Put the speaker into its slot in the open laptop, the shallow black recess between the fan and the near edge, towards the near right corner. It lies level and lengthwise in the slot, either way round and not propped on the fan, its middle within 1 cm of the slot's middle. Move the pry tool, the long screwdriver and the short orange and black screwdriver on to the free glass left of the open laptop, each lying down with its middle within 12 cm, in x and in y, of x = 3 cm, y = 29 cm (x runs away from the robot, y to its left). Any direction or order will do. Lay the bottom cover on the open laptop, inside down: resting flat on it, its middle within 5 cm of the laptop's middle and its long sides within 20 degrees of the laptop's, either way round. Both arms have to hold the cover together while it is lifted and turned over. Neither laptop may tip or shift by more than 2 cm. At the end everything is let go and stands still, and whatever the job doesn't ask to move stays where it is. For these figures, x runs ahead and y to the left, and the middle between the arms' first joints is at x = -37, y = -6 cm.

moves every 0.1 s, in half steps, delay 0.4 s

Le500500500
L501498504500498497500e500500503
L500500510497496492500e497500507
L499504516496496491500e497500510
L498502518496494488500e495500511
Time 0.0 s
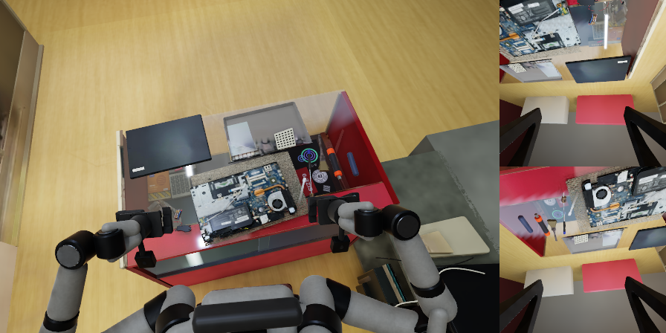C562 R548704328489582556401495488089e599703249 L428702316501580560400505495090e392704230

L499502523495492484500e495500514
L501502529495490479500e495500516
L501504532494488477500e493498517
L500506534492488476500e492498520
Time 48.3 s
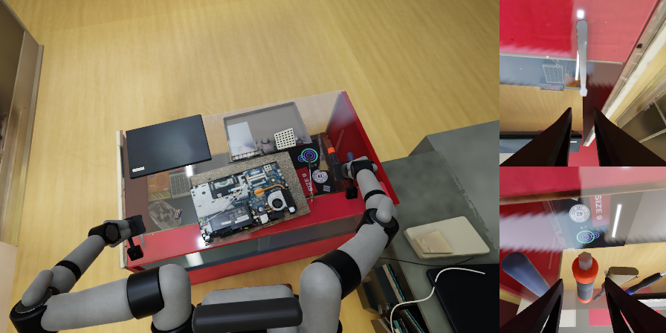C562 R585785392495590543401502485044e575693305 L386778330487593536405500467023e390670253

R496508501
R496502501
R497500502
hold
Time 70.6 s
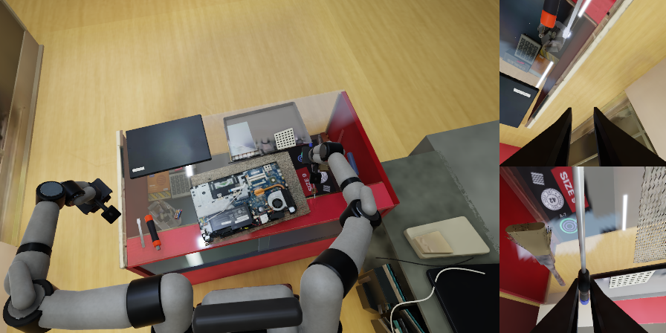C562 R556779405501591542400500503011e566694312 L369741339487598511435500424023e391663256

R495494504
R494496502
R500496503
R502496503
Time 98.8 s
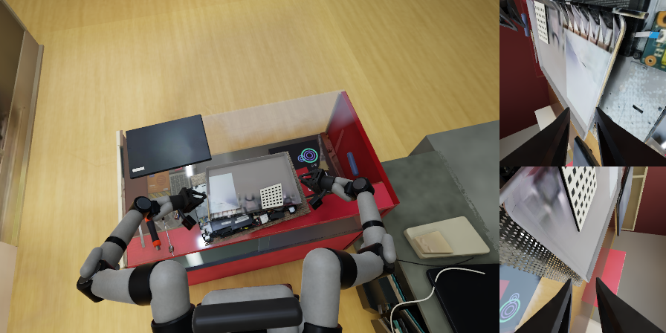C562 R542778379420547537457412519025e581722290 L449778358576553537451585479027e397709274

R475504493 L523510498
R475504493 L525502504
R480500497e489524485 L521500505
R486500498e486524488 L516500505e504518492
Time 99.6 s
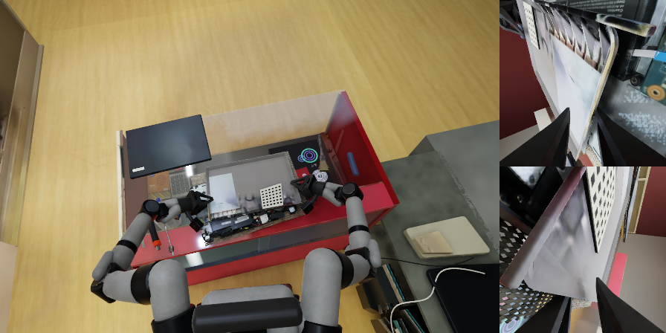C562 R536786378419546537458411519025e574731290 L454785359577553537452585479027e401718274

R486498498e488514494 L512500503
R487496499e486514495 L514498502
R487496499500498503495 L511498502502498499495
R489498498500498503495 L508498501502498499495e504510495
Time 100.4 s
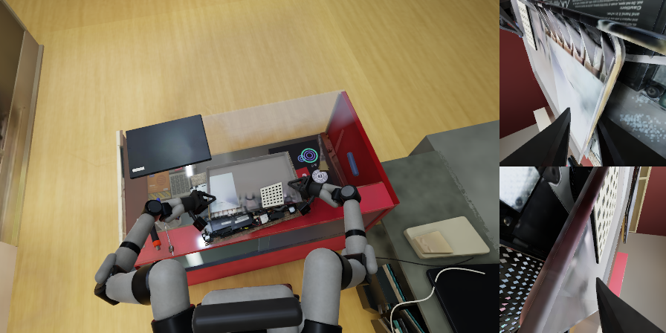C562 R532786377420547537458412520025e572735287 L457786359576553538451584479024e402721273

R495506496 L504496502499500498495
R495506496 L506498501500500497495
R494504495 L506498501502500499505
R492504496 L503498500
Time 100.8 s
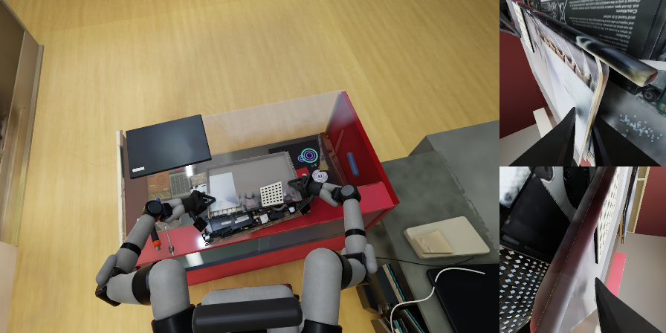C562 R532786377419546537458411519023e572735287 L457786359576554537451584479015e402722272

R494506495 L504496502
R494504495 L504498502
R492504496498498501505 L504498502
R494506495 L504498502
R492504496 L504498502
R494504495 L504498502
R494504495 L503498500
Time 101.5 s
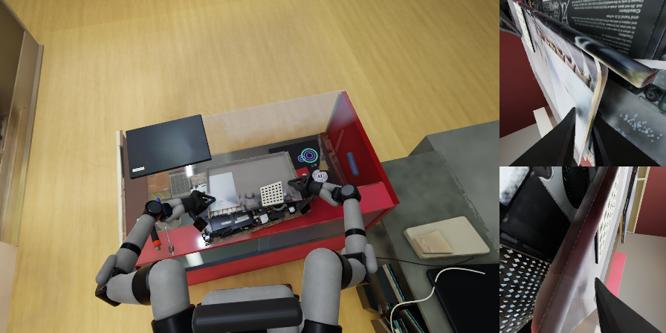C562 R532785377419546537458411519023e572735287 L457786359576553538451585478015e402722272

R493486490 L505478496
R495468486 L507458493
R497458482 L506452488
R496456481500498503505 L504454485
R492444486485494506500 L500448490485502493500
R492436489470492507500 L501440494472504486500
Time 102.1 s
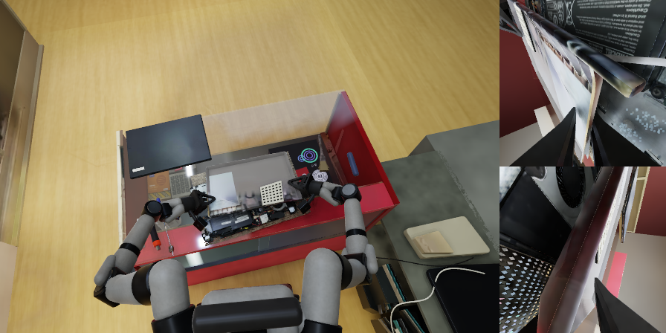C562 R532783377420547537457412519021e573735286 L457783359576553538452585479014e401721271

R491428494465490506505 L500436497469504481500
R496428498465492506500 L505436496470502479500
R498432501465492506500 L506436495470502479500
R497430502466492507505 L505436496470502479500
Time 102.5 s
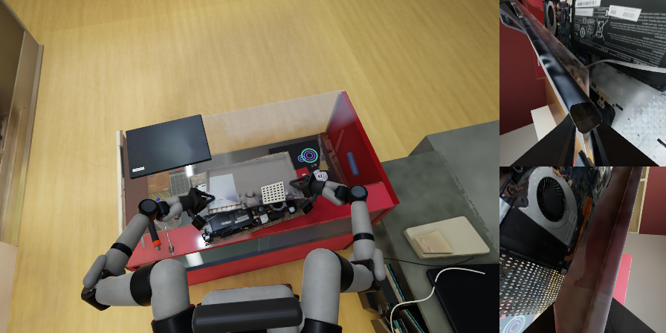C562 R533778374419548533458413525018e577734282 L458776357577553536454585474014e397715269

R494428502469494508500 L502438499470500479505
R494426502469494508500 L500438500470498479500
R492432503467496509500 L500442500472498481500
R491436504467498509505 L498444501473498483500
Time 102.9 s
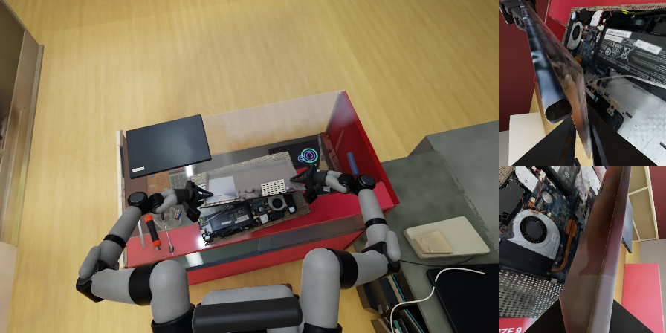C562 R532766371415552512460423550016e584716291 L458764355585548522467581451013e397707274

R488442504467498509500 L496446501470498482505
R490446500467498509500 L496450501470496482500
R490452500465500510505 L495454504471494484500
R490456497465500510500 L495458504471494484500
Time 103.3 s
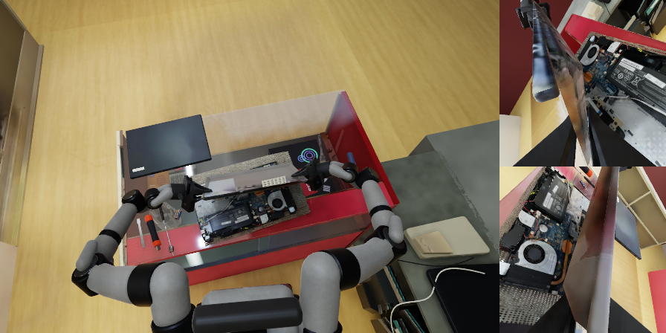C562 R532754370412548497463437568014e583704297 L458753354591539514479571432012e397701277

R492460499464500509500 L495458504471494484500
R493462497466502507505 L495460504471494484505
R493466497466502507500 L495462504472492486500
R494470499464504509500 L495464506472490486500
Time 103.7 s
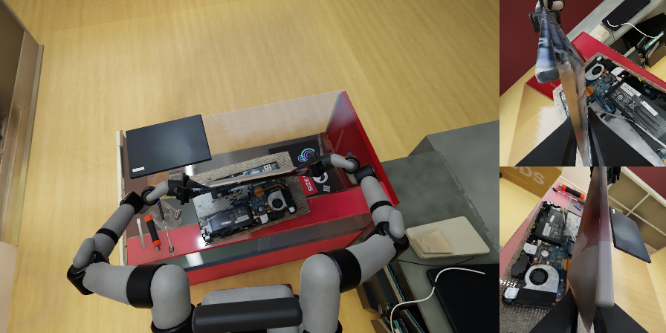C562 R531745370409539486467454582011e583699298 L458746354595530509490554416010e396696277

R494474502464506509500 L493466507472490486500
R494478499463506507500e501480502 L491466509474490484500
R496480501463506507500 L493470510472488486500
R496482505466508507500 L493474510472488486500
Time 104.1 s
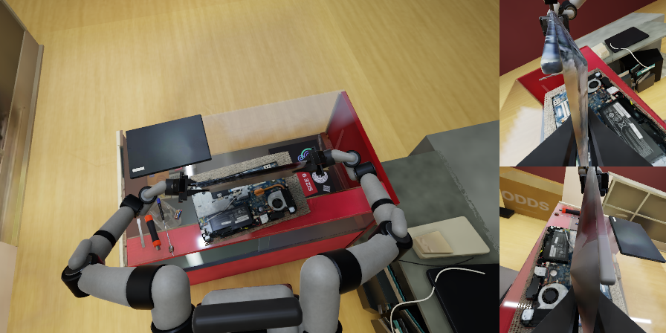C562 R530739370407529479471474592010e584697298 L458741353597521507499533406010e395693275

R496484508466510507500 L493478510473488487500
R496490508465512506500 L491484509472488488500
R496492508465514506500 L490488510471488491500
R495494511466514507500 L489490513471488491500
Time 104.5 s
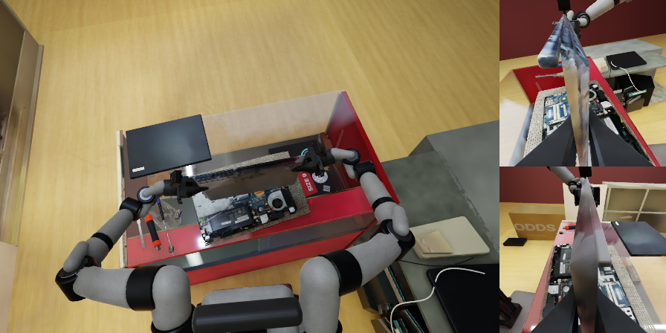C562 R529735369405519476476498597011e584694298 L458737353599513510509509401011e394691273

R495498514466516505500 L491494514471486491500
R496500518466518505500 L491498514471486491500
R496504518468518503500 L489504515473484493500
R496506518468518503505 L488506518472484496505
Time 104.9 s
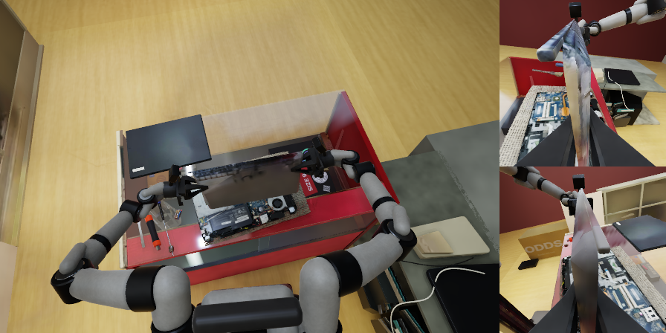C562 R528735370403511478481518596012e584692298 L458737354599509514515487402011e393689271

R494514519467520502500 L487512519470484497500
R494516519467520502500 L486514522470484497500
R495518521468520501505e503510498 L486518522470482497505
R495522521469520498500e502512499 L486522522472482498500
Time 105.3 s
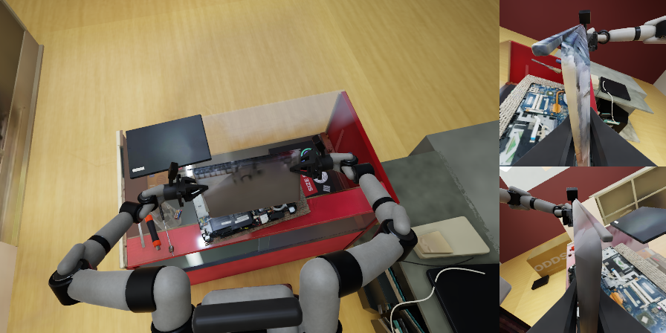C562 R528737371401504486489543590014e584692298 L457739355598506520521461410013e393687271

R493530517469520498505 L485528523470484499500
R493532517469518498500 L485532523468484501505
R491534519470518497505 L483536525470484502500
R490534520470520497500 L485538523470484502505
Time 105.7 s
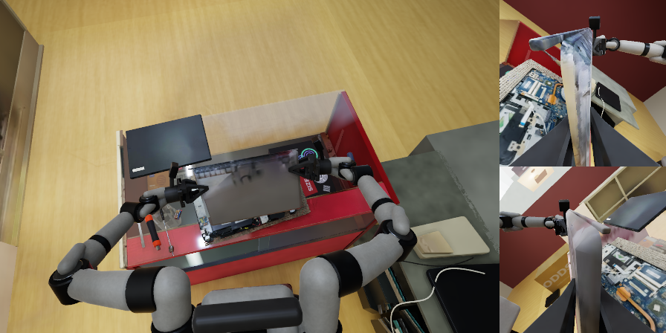C562 R527741373400503495498560580017e584692298 L457743356596508526526442423015e393687271

R491538519471520494500 L485542523470486502500
R490540517471518494505 L484544522468486503505
R491542519473518493500 L485548521468488503500
R491544519474516492500 L487550519466488505505
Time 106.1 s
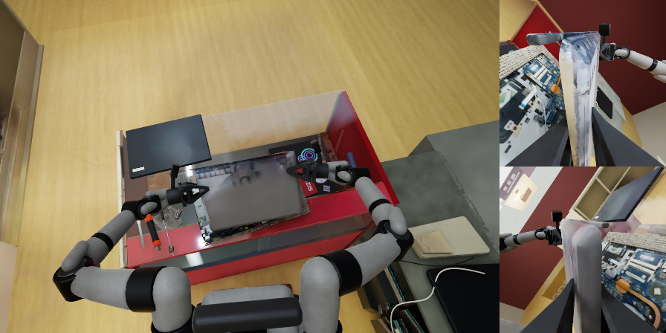C562 R526748375400505506508576565020e584694298 L456750358594513531530425441018e394688273

R491546519473516490505 L487554519466488505500
R491548519475516489500 L487554517466490505505
R493550517475516489500 L489556515467490506500
R492550516476516488505 L491556514467492506500
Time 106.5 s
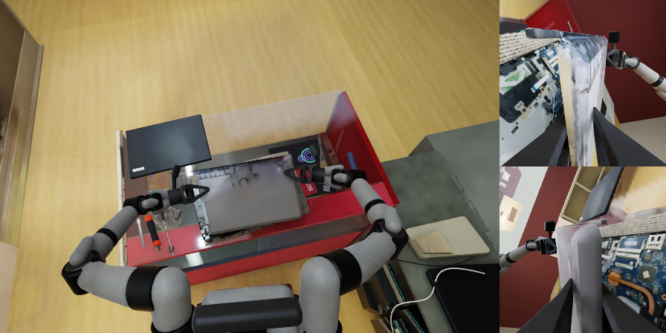C562 R525759378403514518520588543023e581697300 L454759361592522533534413465022e397692277

R493528515487510492500 L494536509480494502505
R495520514490506493500 L494532509484496505500
R496522515489508491505 L491534509481496504500
R492524516489508491500 L491534509479496505500
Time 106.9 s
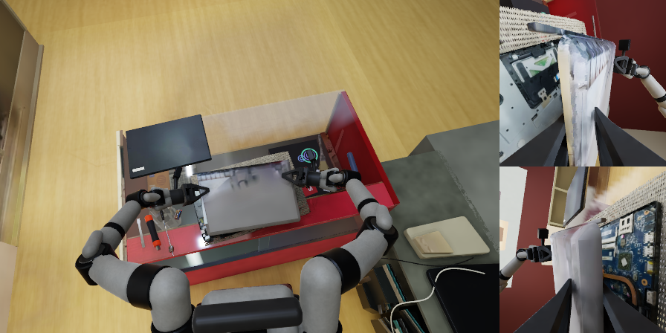C562 R524769379406523523529592525026e577700302 L453768363589532532538408486024e400696282

R495516511491504491500 L495524506486496505500
R494512509 L496522505494498505505
R494510509 L492522503
R493508507502500499505 L493520500
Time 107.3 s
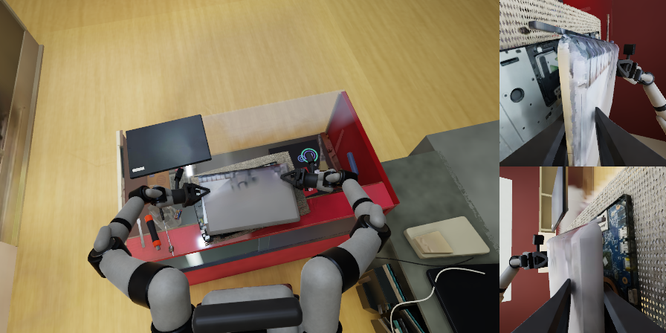C562 R524777381409532526536593511028e574703305 L452776365588538529539408503026e405701288

R495510504 L495518496
R495504504 L494514499
R495502506 L496512501
R496502508 L496514501
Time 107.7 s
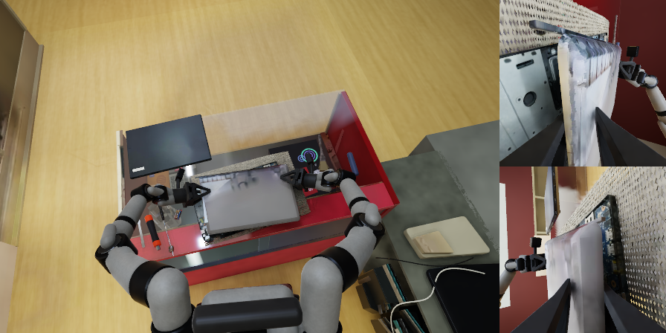C562 R524780382411536527539592507028e571704306 L452779366587540528540409507027e407703290

R495506506 L494516499
R495502506 L494512499
R495498506 L494506499
R496494508 L496504501
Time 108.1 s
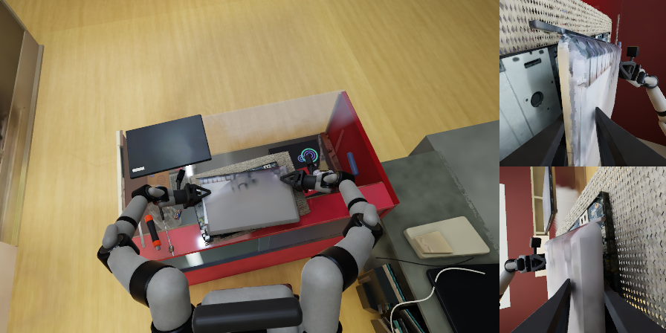C562 R524782382411536527539592506028e570705306 L452781366587540528540409507027e408704291

R496492508 L493504500
R496492508 L493504500
R496492508 L493504500
R496494508 L496504501
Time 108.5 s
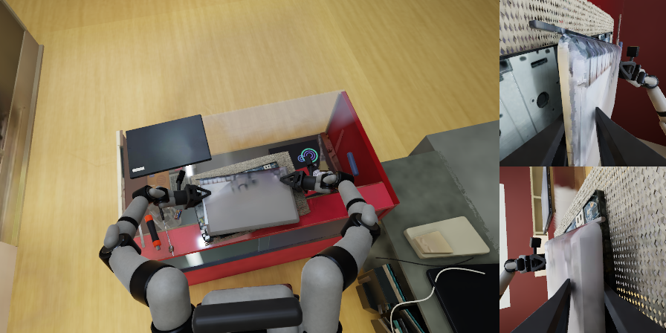C562 R524784381411536527539592506028e569706307 L452782366587541528540409507027e409705291

R496494505 L497504500
R498496504 L496504498
R498496504 L497504500
R498496504 L497504500
R498496501 L498504497
hold
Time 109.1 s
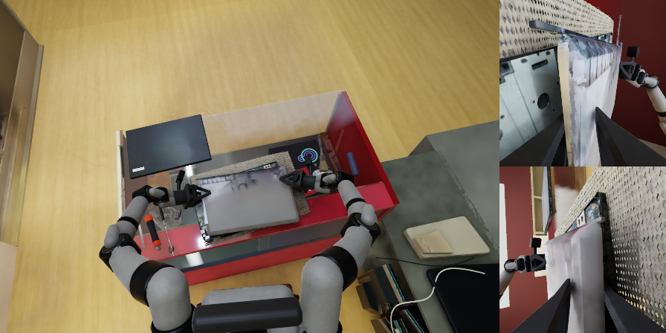C562 R524783382411536527539592507028e569706307 L452782366587540528540409507027e409705291

hold
R497498500497500490500 L500500500497500512514
R496496501494500477500 L504498499492500523506
R500494503493500473500 L512482506492500523507
R504506495491500470500 L513482508493502525500
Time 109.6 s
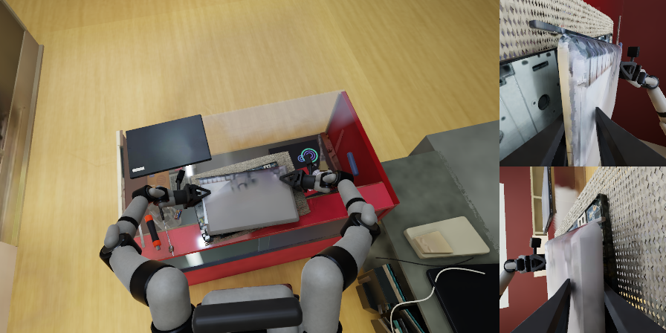C562 R524783382411536527539592507028e569706307 L452782366587540529540409507027e409705291

R505514489490500480500 L491482501499502513500
R504520482493498490505 L470480492
R505522479494498495514 L455480488
R512518482494500495510 L446482490
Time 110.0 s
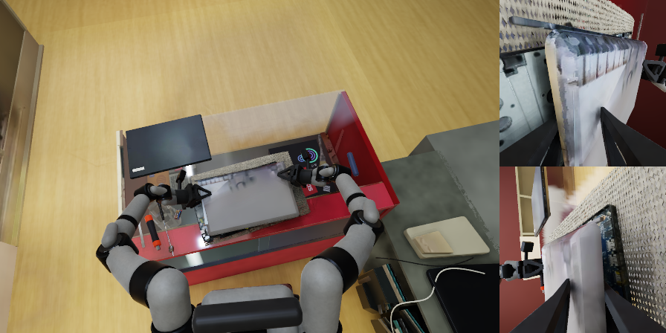C562 R522779385415546527549587506030e570702307 L451784365580554526553416513038e408702291

R534512483496502498506 L452456495
R555506480 L459434495
R552508483 L472442503
R550510481 L476440505
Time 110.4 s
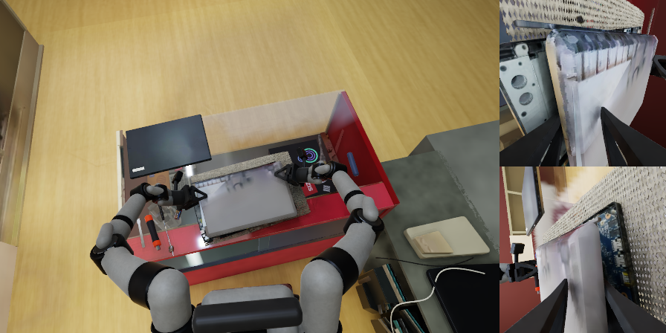C562 R520779385419553525555583505038e570700308 L446784362576560523559420514039e405699289

R548508478 L478432496
R544510476 L479436498
R548490478494502499500 L480460507
R542470480 L494482505
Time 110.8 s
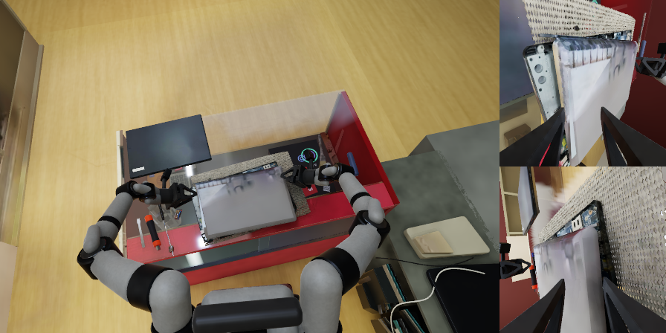C562 R527779383420554526557582504041e573699306 L438775361576560525558420513039e401693285

R538462487 L502490503
R533466491 L502490503
R527478486 L502490503
R524484485 L502490503
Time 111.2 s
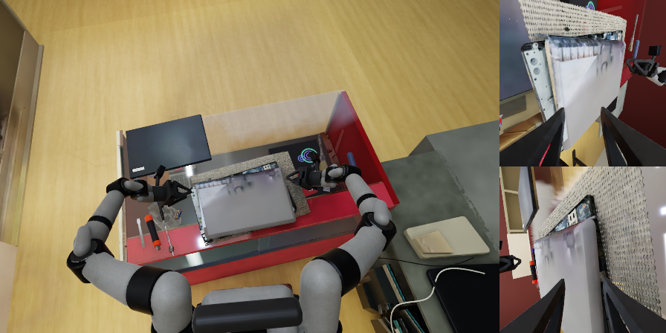C562 R532779380419554525557582505041e576697304 L435767360576560525558420513039e399688283

R523488488 L502494503
R520492490 L500496503
R518496487
R518498487
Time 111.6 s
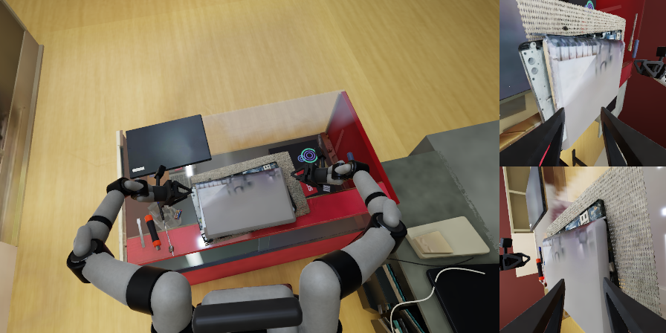C562 R535769380419553525556583505041e579692302 L436767360577559525558420513039e399688283

R519498489
R517496490
R517498490
R516502491
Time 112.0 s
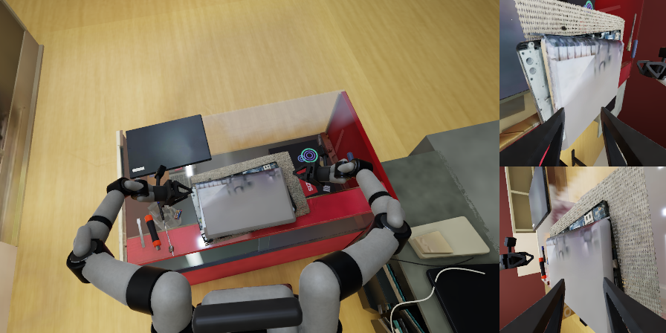C562 R537766379419553525555583505041e581689301 L436766360577559525558419513039e399688283

R515508489
R515510489
R515510489
R513510491
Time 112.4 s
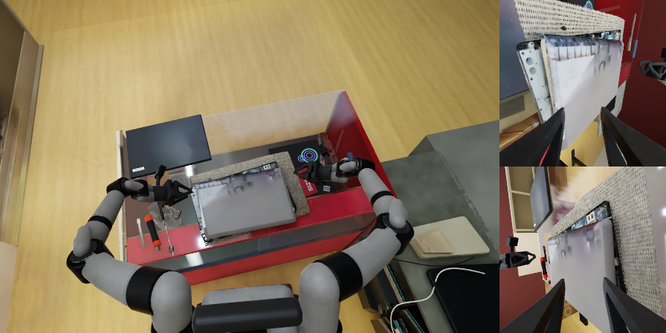C562 R537764379419553525555583505041e581688300 L436766360577559525558419513039e399688283

R513510491
R510508493
R506504495
R504504495
R503504498
hold
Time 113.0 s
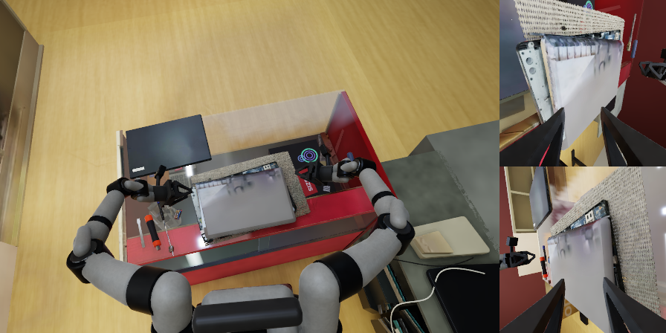C562 R538764379419553525556583505041e582688300 L436766360577559525557419513039e399688283

hold
hold
hold
hold
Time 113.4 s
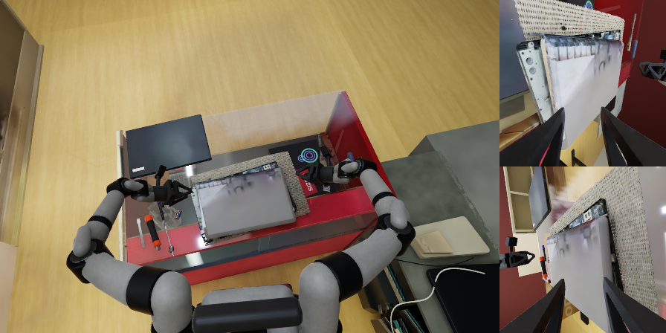C562 R539764378419553525556583504041e582688300 L436766360577559525557419513039e399688283

hold
hold
hold
hold
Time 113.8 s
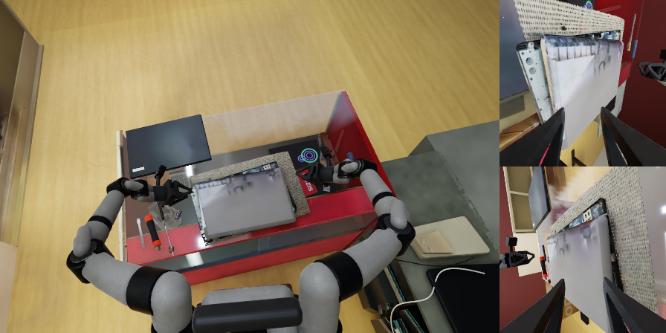C562 R539764378419553525556583504041e582688300 L436766360577559525558419513039e399688283

hold
hold
hold
hold
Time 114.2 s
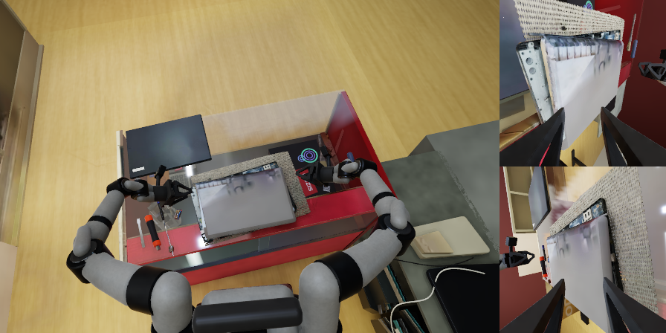C562 R539764378419553525556583504041e582688300 L436766360577559525558419513039e399688283

hold
hold
hold
hold
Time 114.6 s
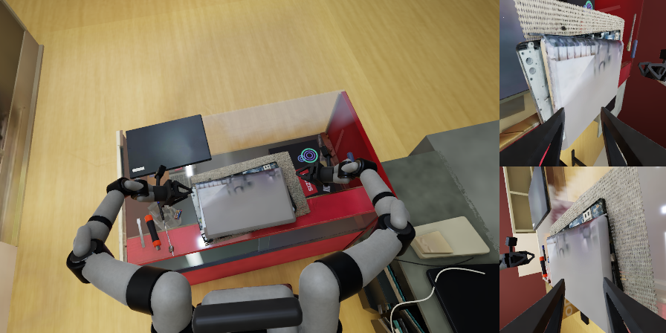C562 R539765378419553525556583504041e582688300 L436766360577559525558419513039e399688283

done
